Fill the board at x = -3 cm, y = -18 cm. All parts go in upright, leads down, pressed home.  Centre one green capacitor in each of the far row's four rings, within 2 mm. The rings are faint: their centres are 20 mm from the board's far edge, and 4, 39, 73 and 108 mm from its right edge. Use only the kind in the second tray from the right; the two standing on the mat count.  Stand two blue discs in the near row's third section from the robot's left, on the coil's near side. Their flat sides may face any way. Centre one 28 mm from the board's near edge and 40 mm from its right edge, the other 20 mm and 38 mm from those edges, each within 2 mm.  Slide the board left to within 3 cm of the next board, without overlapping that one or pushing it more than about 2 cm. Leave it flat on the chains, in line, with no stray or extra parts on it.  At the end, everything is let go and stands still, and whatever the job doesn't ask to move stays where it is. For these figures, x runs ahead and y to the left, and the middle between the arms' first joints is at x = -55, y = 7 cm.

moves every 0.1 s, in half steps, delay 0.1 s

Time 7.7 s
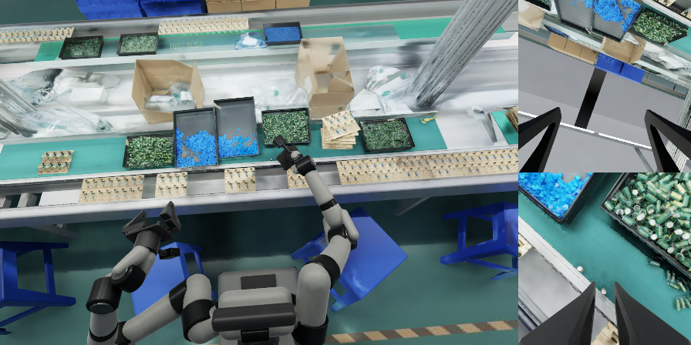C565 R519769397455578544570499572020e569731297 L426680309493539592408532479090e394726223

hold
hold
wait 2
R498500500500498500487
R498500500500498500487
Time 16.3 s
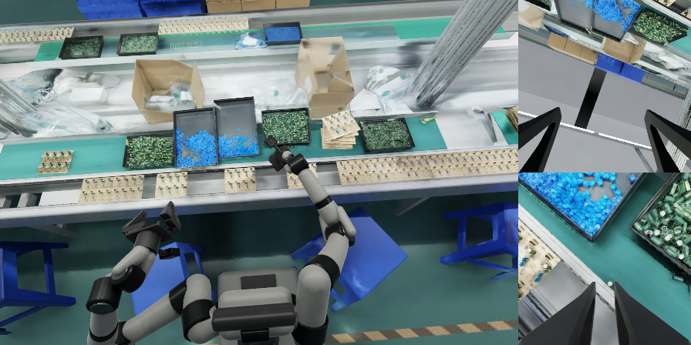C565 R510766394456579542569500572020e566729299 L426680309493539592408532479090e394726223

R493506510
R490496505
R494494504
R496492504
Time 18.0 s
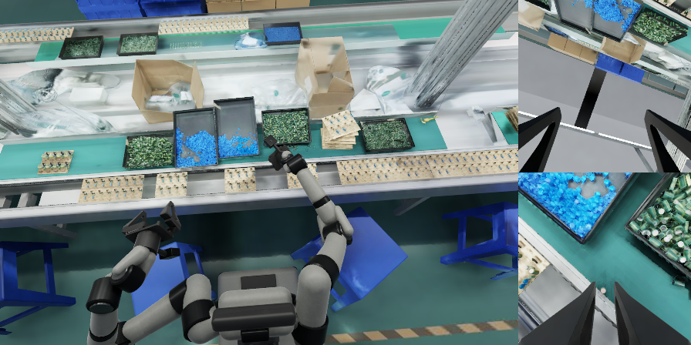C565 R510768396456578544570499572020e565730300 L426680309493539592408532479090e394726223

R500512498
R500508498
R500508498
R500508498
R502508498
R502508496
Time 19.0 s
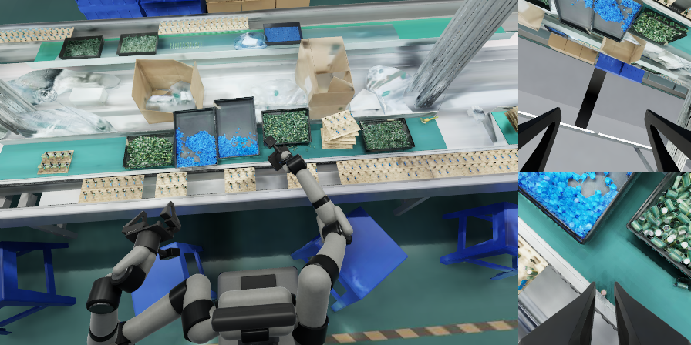C565 R509769396456578544569499572020e565730300 L426680309493539592408532479090e394726223

hold
hold
R500502498
hold
R500502498
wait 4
R498500500502502500487
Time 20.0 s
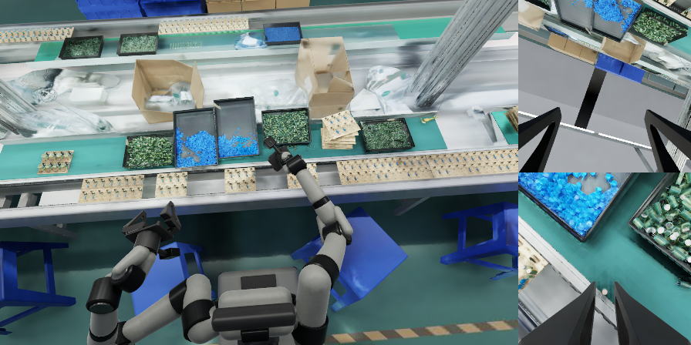C565 R509770396456578543569500572020e565731300 L426680309493539592408532479090e394726223

R498500500500502500487
R500498500500500500494
hold
hold
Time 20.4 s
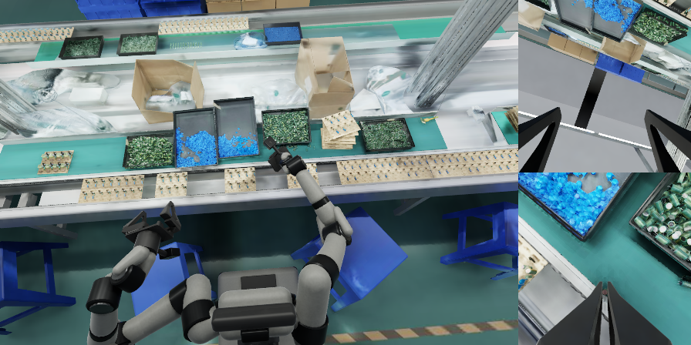C565 R509771396456578544570499572005e565731299 L426680309493539592408532479090e394726223

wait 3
R500492500
R500484500
R500468500
R498454502
R514448495502492502500
R533452486502482502500
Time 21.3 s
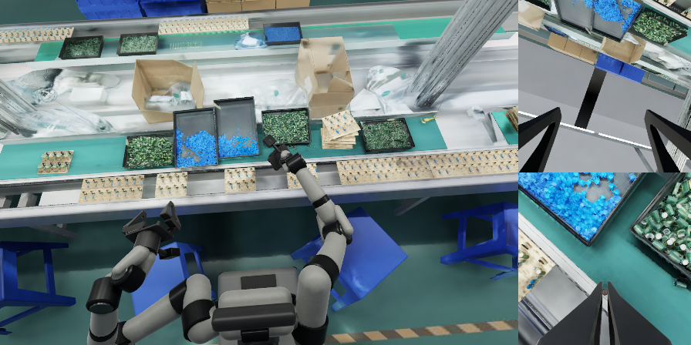C565 R509766395455579542568500573005e566728299 L426680309493539592408532479090e394726223

R574468469502464498500
R599480457502450496500
R609496458500452494500
R605506466502458494500
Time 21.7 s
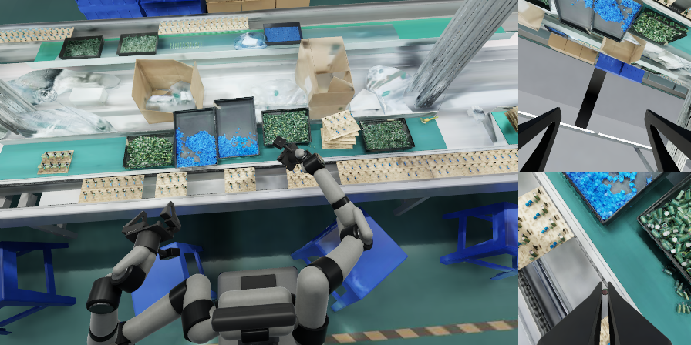C565 R521759388443577528546501589005e578719294 L426680309493539592408532479090e394726223

R574522477500466498500
R555538486498474498500
R534546497498488498500
R514540503
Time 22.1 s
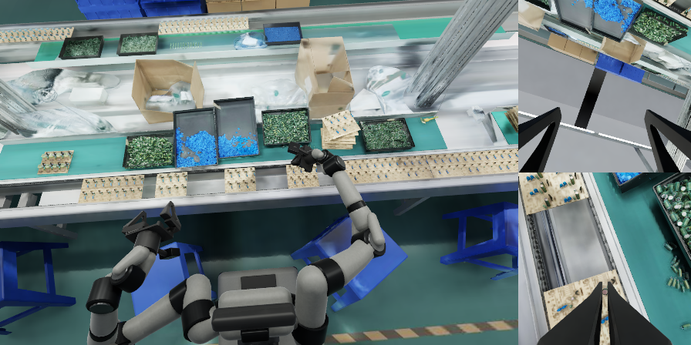C565 R534764384439578515524500597005e584716290 L426680309493539592408532479090e394726223

R504526506
R498520504
R498512502
R500506502
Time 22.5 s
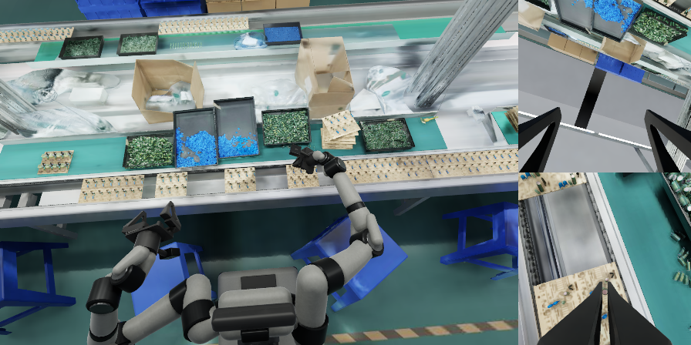C565 R535767385440578515523500597005e584717290 L426680309493539592408532479090e394726223

R502506502
R500504502
R500504502
hold
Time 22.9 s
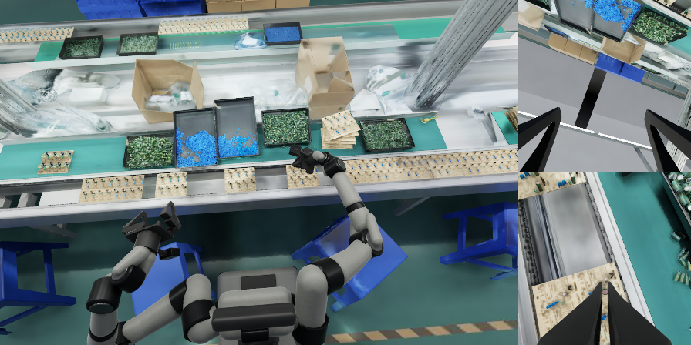C565 R535767385440578515523500597005e583718290 L426680309493539592408532479090e394726223

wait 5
R500506502
R500512504
R498514506
R498514504
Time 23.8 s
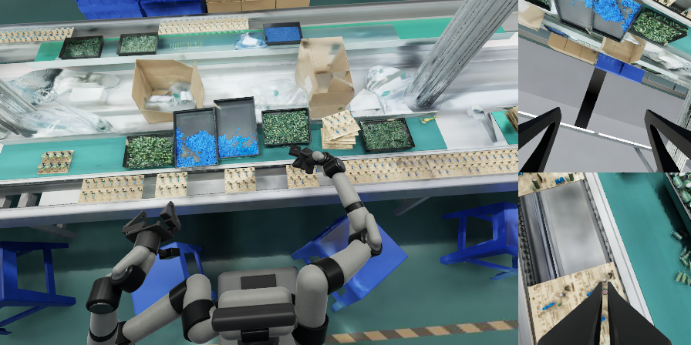C565 R535769386440578515523500597005e583718290 L426680309493539592408532479090e394726223

R498514502
R500516500
R500516500
R498510500
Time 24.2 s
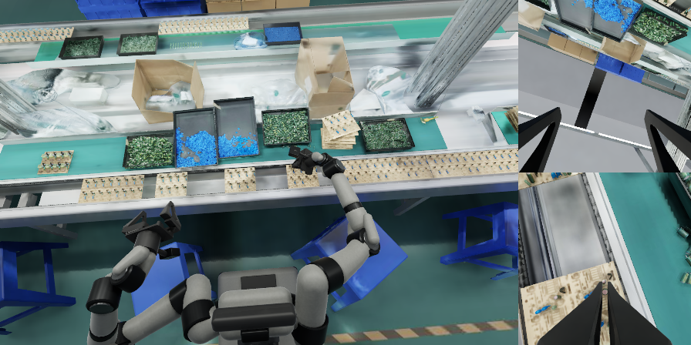C565 R534772386439578514523500597005e582720291 L426680309493539592408532479090e394726223

R500508500
R500510498
R500516496
R500516494
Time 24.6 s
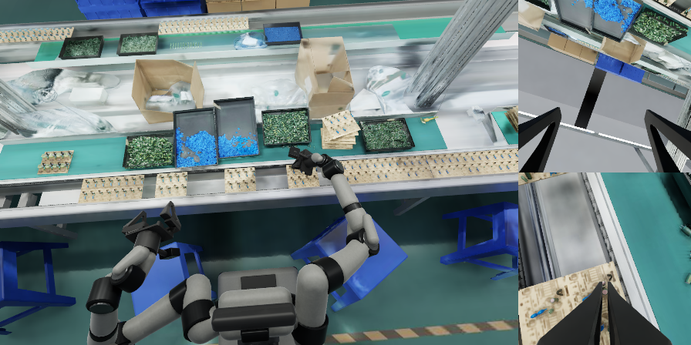C565 R534773386439578515523499597005e582721291 L426680309493539592408532479090e394726223

R501516492
R500500500500500500500
hold
hold
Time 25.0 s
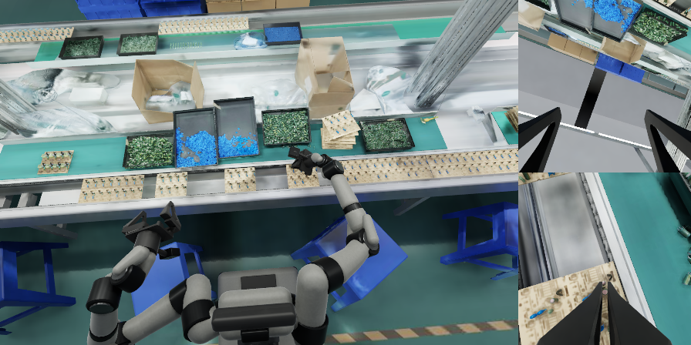C565 R534773386439578516523498597005e582721291 L426680309493539592408532479090e394726223

hold
R502500500500500500508
R502500500500500500508
R502502500500500500506
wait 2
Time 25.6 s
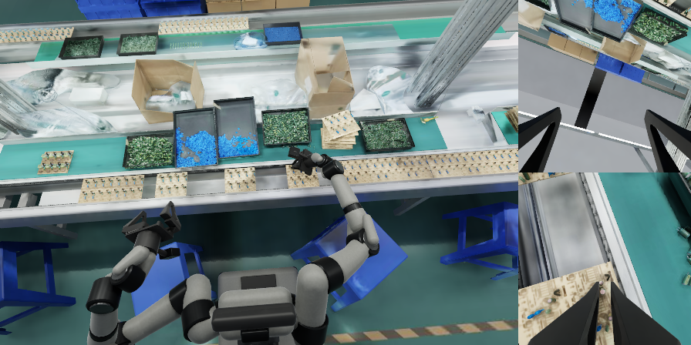C565 R534773387439578516523498597012e582721291 L426680309493539592408532479090e394726223

hold
R502496498
R502492498
R498480498
R498468500
R495454510504510502500
R489442519508522503500
R479438541516544507500
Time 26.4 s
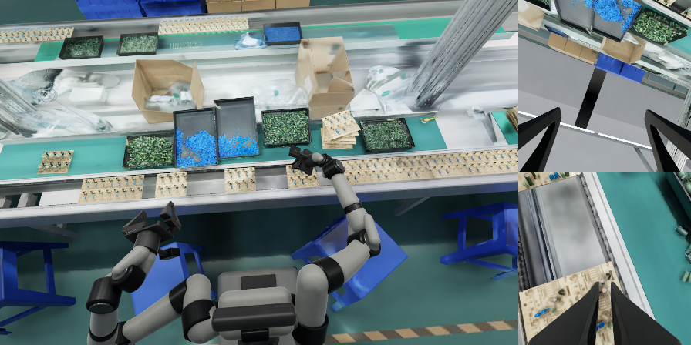C565 R534770386439577518528499596012e582720290 L426680309493539592408532479090e394726223

R474442552519560511500
R468454556519566513500
R460476549517568513500
R450478550517566515500
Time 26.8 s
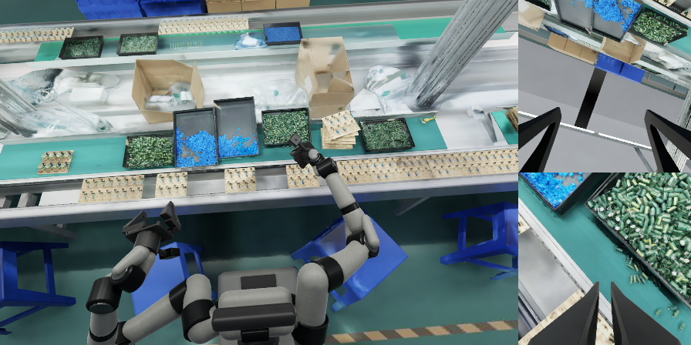C565 R532759398451569553566490574012e580725291 L426680309493539592408532479090e394726223

R448472552519566517500
R448474556519568517500
R444476556519570519500
R446486550515560517500
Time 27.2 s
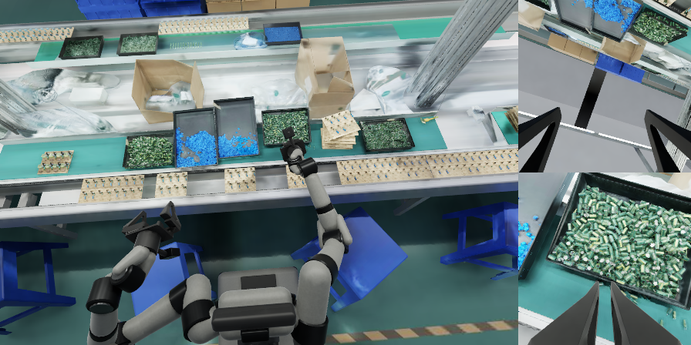C565 R525755410480556580594489531012e562741296 L426680309493539592408532479090e394726223

R459492545513550515500e342534516
R469490538513538511500e355522507
R466498528509530513500
R462508521505522510500
